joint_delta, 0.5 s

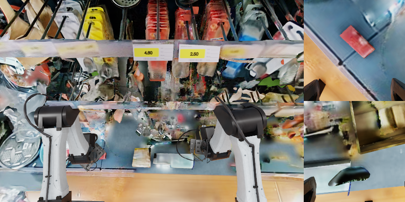R joints 11 148 38 38 6 15, 295 -242 197, 34 -5 -94, -9 -100 2, 98. L joints 4 158 38 41 -9 -46, 240 322 157, 19 17 -97, 77 -63 4, 77. Camera 48 -5 1131, 48 3 -88, 2 -100 -2

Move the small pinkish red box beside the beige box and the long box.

R369456534423444342501 L475513563404459339499
